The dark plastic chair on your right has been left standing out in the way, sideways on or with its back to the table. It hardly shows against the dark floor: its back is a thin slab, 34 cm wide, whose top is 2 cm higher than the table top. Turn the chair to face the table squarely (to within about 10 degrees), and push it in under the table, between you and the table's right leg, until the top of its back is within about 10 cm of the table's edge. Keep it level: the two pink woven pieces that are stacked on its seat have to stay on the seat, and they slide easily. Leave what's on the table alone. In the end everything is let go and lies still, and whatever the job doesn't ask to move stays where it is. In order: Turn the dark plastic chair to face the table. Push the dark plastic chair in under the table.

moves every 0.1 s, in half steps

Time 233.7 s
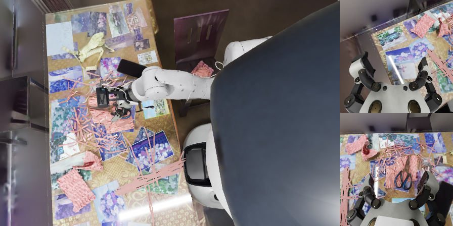C574 R433680307422561485483502598121e554676323 L441674161420558516521503598121e555672178

R505500512502500494500
R508500524503500488500
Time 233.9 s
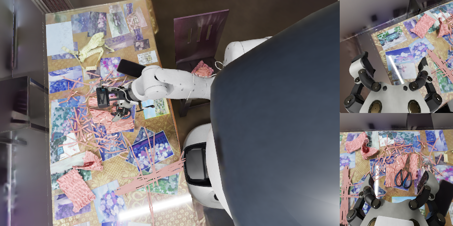C574 R434681307424563485482503598121e554676323 L441674161420558516521503598121e555672178

R513494551505500480500
R521492571506500472500
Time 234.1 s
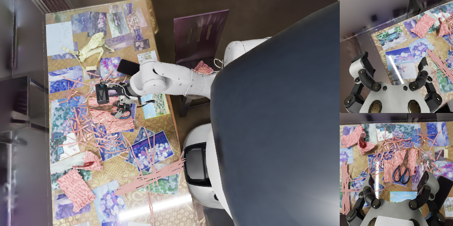C574 R436682311430570485482503598121e551676325 L441674161420558516521503598121e555672178

R529488598508502471493
R536490612510502471493e477452630
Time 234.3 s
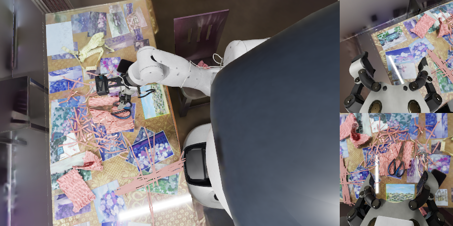C574 R441681322440579486482504598117e546673334 L441674161420558516521503598121e555672178

R543494627510504469492e505410688
R550500645516500469495
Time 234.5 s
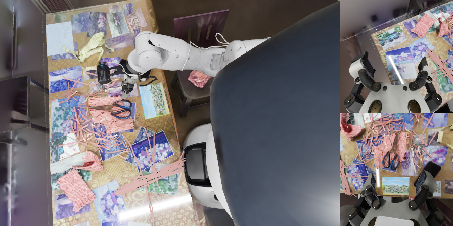C574 R445680334450585487482505598112e547664351 L441674161420558516521503598121e555672178

R556504649516500471493
R560506642512502471495e539394604
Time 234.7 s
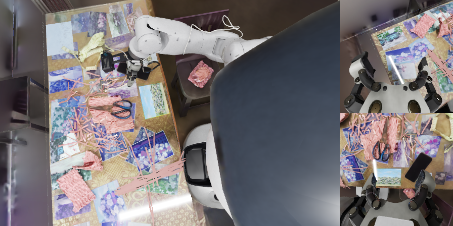C574 R451680347459590490482503598108e550655363 L441674161420558516521503598121e555672178

R563510638512502471493e542398583
R565510638512502473500
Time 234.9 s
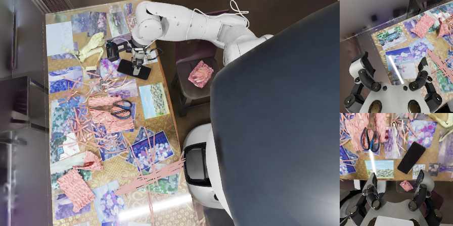C574 R457681361468594493482501598104e554645371 L441674161420558516521503598121e555672178

R567514632510502473494
R567516630510504475500e532426534
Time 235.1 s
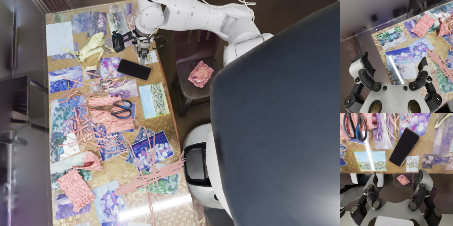C574 R464682374476597496483500598100e557639374 L441674161420558516521503598121e555672178

R571520628515506479493
R573522625517506483495
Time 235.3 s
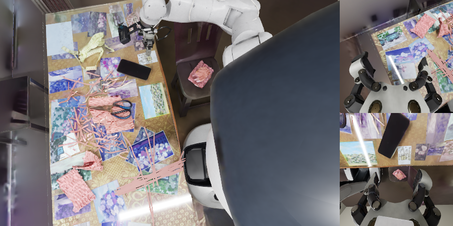C574 R471684387483598502484495599096e561634376 L441674161420558516521503598121e555672178

R572528619515506489493
R572530617516506493500
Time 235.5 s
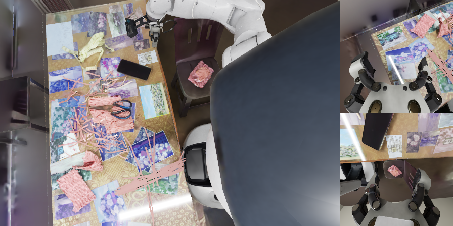C574 R476686396485599507484491598093e564634375 L441674161420558516521503598121e555672178

R573532609516508499494e553490490
R571534607516508505500e557482490
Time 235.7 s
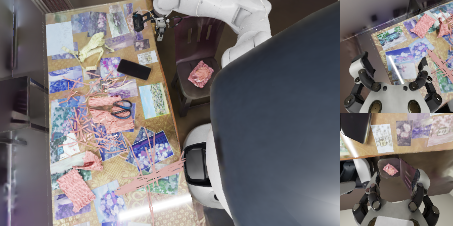C574 R484689410484598515486483598089e570633374 L441674161420558516521503598121e555672178

R579540607518506503493
R579544605518508503495
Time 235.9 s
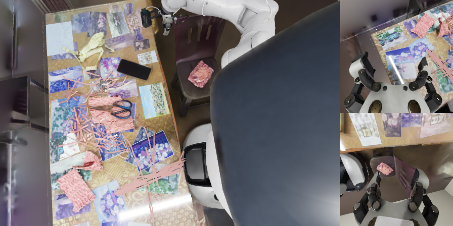C574 R490692419483596520487478597086e574633373 L441674161420558516521503598121e555672178

R575546597518508505493
R572548593518508505500
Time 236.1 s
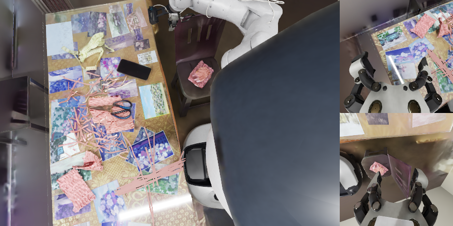C574 R496696429482594528490470595082e578634370 L441674161420558516521503598121e555672178

R570552586516508503494
R565554576514506503500
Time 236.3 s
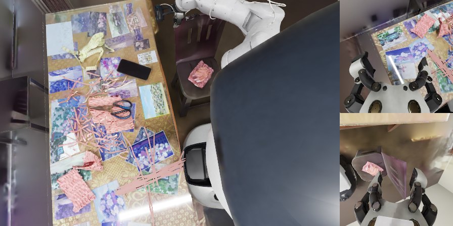C574 R504702440480591536493462592077e580636368 L441674161420558516521503598121e555672178

R554550561510506501495
R550546551508506501500
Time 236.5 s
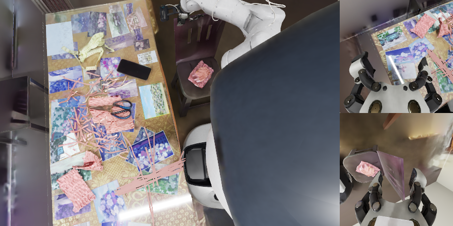C574 R509706445480590539495459591075e581636368 L441674161420558516521503598121e555672178

R530530534508502501500
R523522520
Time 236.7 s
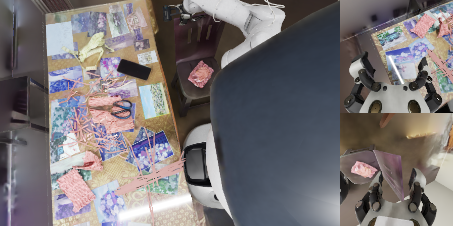C574 R512709449480588542496456590073e581637367 L441674161420558516521503598121e555672178

R509510509
R504504504
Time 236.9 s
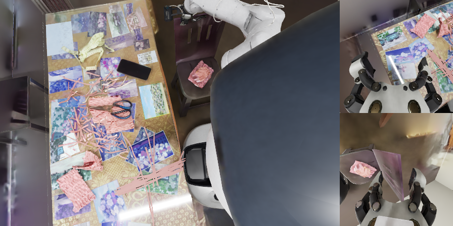C574 R514710450480588543496456590073e581636367 L441674161420558516521503598121e555672178

hold
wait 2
R496510504500500500494
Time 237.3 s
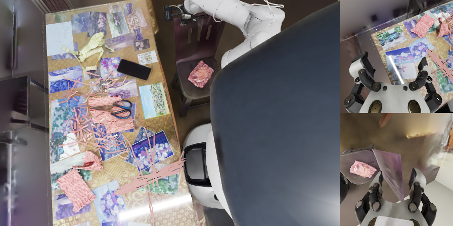C574 R513710450480588543496456590073e581636367 L441674161420558516521503598121e555672178

R493520511500500500494
R489536519500502500486
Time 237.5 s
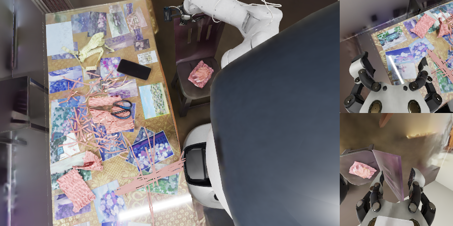C574 R512713452480588542496456590066e578637368 L441674161420558516521503598121e555672178

R486546525502502500489
R486544523500500500486
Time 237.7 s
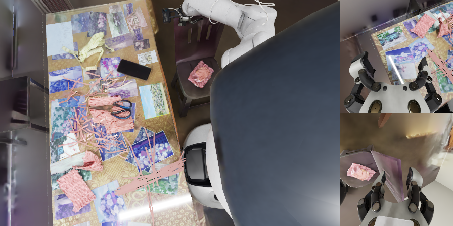C574 R511718454480588543497456590057e574638370 L441674161420558516521503598121e555672178

R487538519500500500492
R493524515500500500494
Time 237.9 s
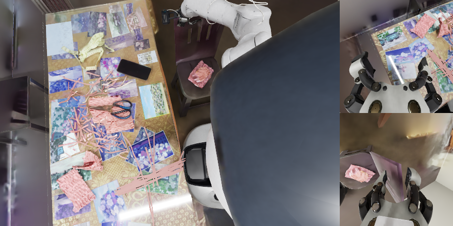C574 R510722456480588543497456590051e571639371 L441674161420558516521503598121e555672178

R495514508
R496504504500500500484
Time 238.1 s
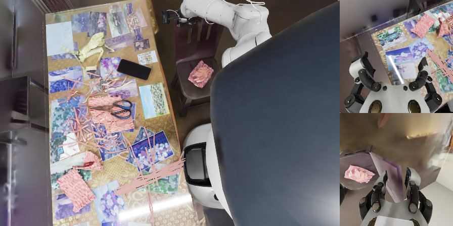C574 R510723456480588543497456590046e570639371 L441674161420558516521503598121e555672178

R498500500500500500484
R500500500500500500484
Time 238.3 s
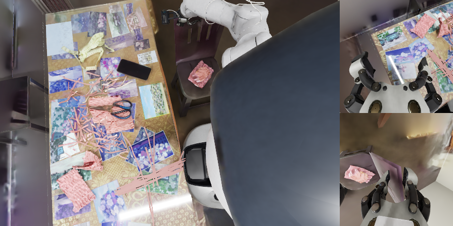C574 R510723457480588543497456590033e569639371 L441674161420558516521503598121e555672178

R500500500500500500484
R500500500500500500484
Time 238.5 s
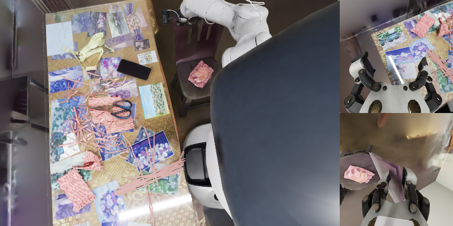C574 R510723457480588543496456590031e569639371 L441674161420558516521503598121e555672178

R500500500500500500484
R500500500500500500492
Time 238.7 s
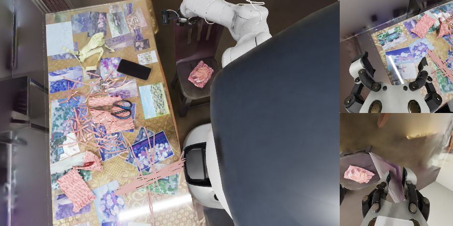C574 R510723457480588543496456590031e569639371 L441674161420558516521503598121e555672178

R500500500500500500492
R500500500500500500492
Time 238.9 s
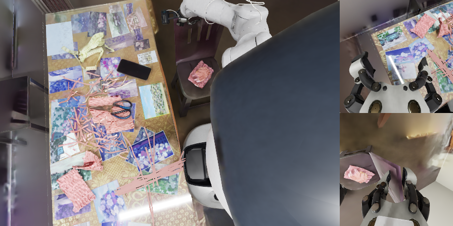C574 R510723457480588543496456590031e570639371 L441674161420558516521503598121e555672178

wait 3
R508496495
R513490491502500502490
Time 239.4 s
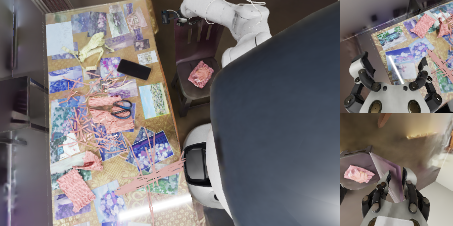C574 R510722456479588543496456590030e571639371 L441674161420558516521503598121e555672178

R522488497
R526488502502504502490
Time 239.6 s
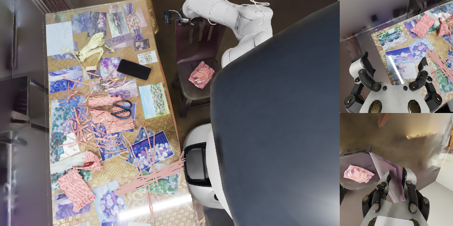C574 R513721455479588543497455589029e573638370 L441674161420558516521503598121e555672178

R527490514502508502490
R524490526502508502490
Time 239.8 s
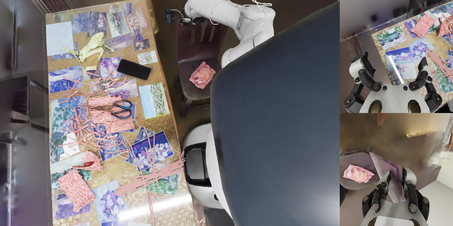C574 R516721456480588543499455590029e574638370 L441674161420558516521503598121e555672178

R524492536502510502490
R523492543502512502490
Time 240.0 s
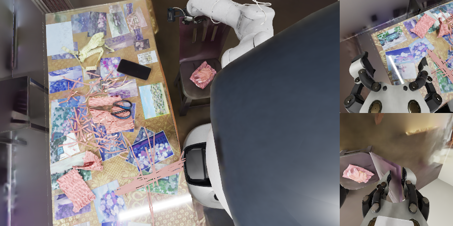C574 R519721459482588544503456590028e573638370 L441674161420558516521503598121e555672178

R513496543502510500490
R503500542500508500490
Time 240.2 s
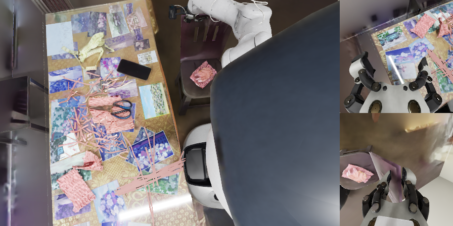C574 R521722463484588544505456590027e571638371 L441674161420558516521503598121e555672178

R492502537
R490506529500504498484
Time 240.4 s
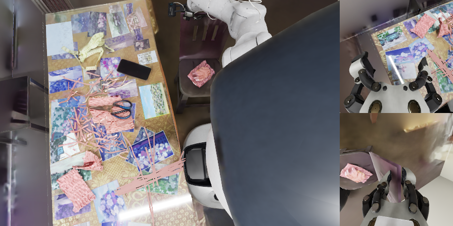C574 R520722467484588545507456589026e566638373 L441674161420558516521503598121e555672178

R485506521500502496492
R479504515498500496492
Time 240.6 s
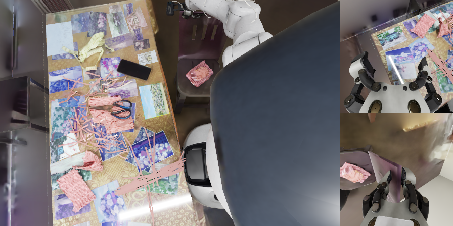C574 R519722469485588545507455589026e562637374 L441674161420558516521503598121e555672178

R479504511496502496492
R479504509498504496490
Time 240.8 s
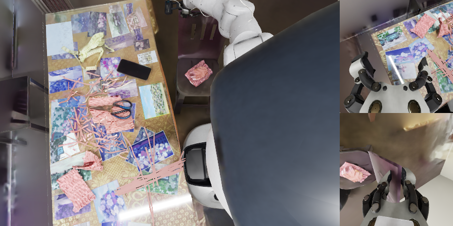C574 R516722471487589544507456590026e556637375 L441674161420558516521503598121e555672178

R484504505498510498490
R490504503498514498490
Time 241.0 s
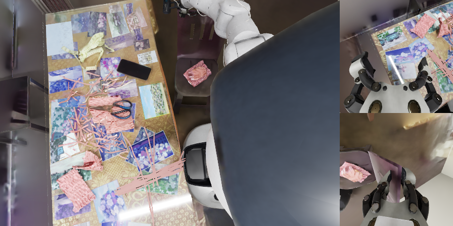C574 R515722471490589544510457590025e553638375 L441674161420558516521503598121e555672178

R496504500498520500490
R502504498498522500490
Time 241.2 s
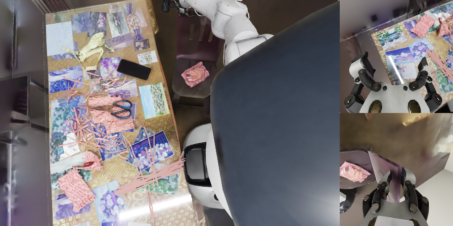C574 R515722471494589544516457589025e550638375 L441674161420558516521503598121e555672178

R508504497498524502490
R510504497498528502490
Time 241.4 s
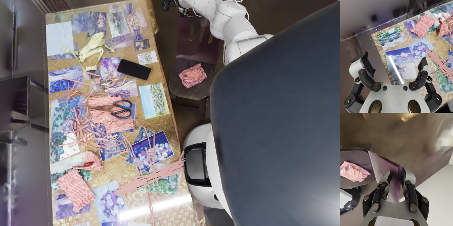C574 R517722471499590544525457587025e550639374 L441674161420558516521503598121e555672178

R512504495500532502490
R512504493500532502490
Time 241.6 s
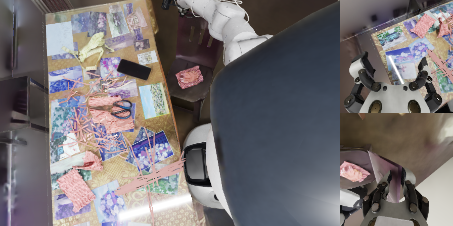C574 R519722471503589545533457584025e549640374 L441674161420558516521503598121e555672178

R511506491498532502490
R511506489498534502490
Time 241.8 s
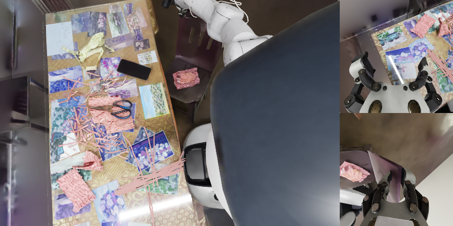C574 R520722470508589544542457580025e548640374 L441674161420558516521503598121e555672178

R513506489498534502490
R513506487498534502490
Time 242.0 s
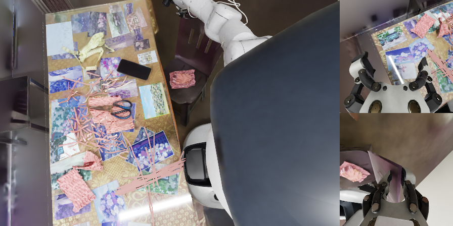C574 R523722469514590542554457572025e545641373 L441674161420558516521503598121e555672178

R513506487498534502490
R513506485498532502490
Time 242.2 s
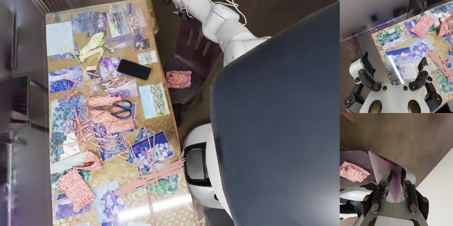C574 R524722468518590540561458567025e543641373 L441674161420558516521503598121e555672178

R513506485498530502490
R511506485498530502490
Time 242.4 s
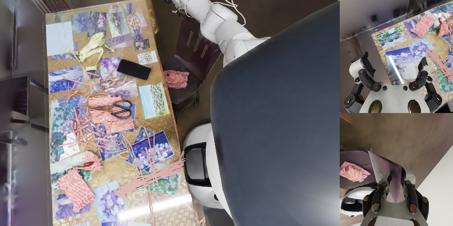C574 R526722466523590537570458558025e541641373 L441674161420558516521503598121e555672178

R513506483500526502490
R513506479500524502490
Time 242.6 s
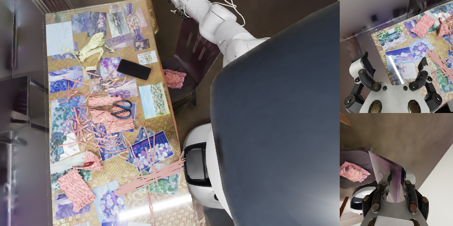C574 R527722464526590535576459551025e541641373 L441674161420558516521503598121e555672178

R516506477500518502490
R518506475500516502490
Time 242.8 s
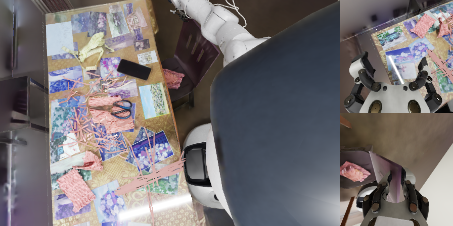C574 R528722463527590534579459546024e543642372 L441674161420558516521503598121e555672178

R521506479502510500490
R519506479502506500490
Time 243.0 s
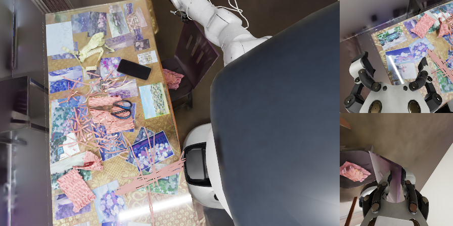C574 R529722460528590533581460543024e547644371 L441674161420558516521503598121e555672178

R511506479502502500514
R501506482502500498513
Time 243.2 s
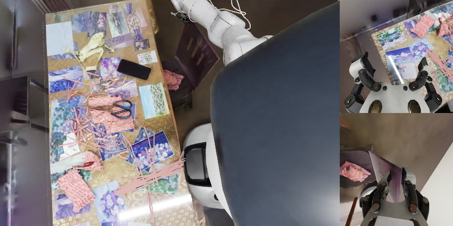C574 R530723458528590533581459542031e551646370 L441674161420558516521503598121e555672178

R491502481502500498521
R485498479504500496513
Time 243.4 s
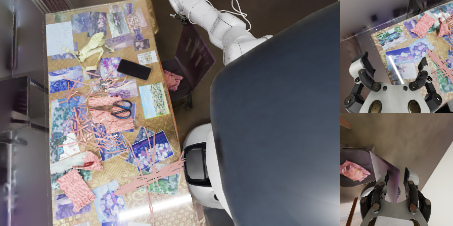C574 R529723456529589534581458541044e552647369 L441674161420558516521503598121e555672178

R485500481504500496519
R483502483502500496513
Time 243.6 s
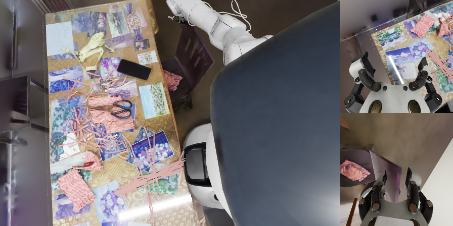C574 R527723454530589535581457540053e552648369 L441674161420558516521503598121e555672178

R485500487502500498513
R485498491502498500507
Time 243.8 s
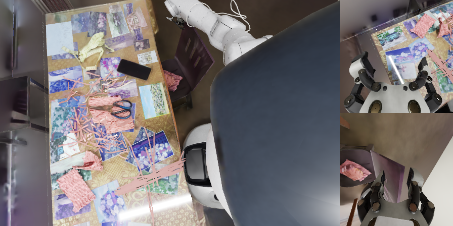C574 R525723453530588536580456540063e552649368 L441674161420558516521503598121e555672178

R494500496
hold
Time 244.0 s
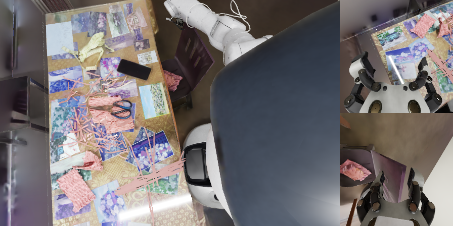C574 R525723452530588536580456540065e552649368 L441674161420558516521503598121e555672178

hold
hold
R505500492496502502500
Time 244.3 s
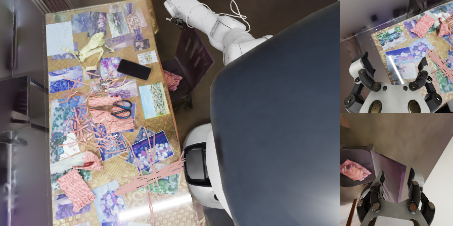C574 R525723452530588535580456541065e552649368 L441674161420558516521503598121e555672178

R507502485492502507500
R512502471487502515500
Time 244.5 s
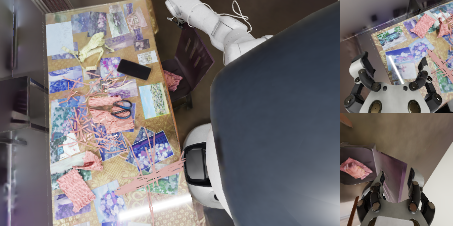C574 R526723450527591532582461542065e555649367 L441674161420558516521503598121e555672178

R517504459481504521500
R527510448476504528500
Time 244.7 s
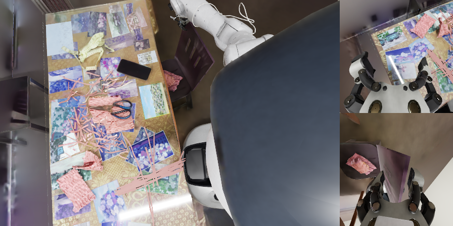C574 R527724445519595524585472544065e560651365 L441674161420558516521503598121e555672178

R530512442474504530500
R534516438472506532500e563506476
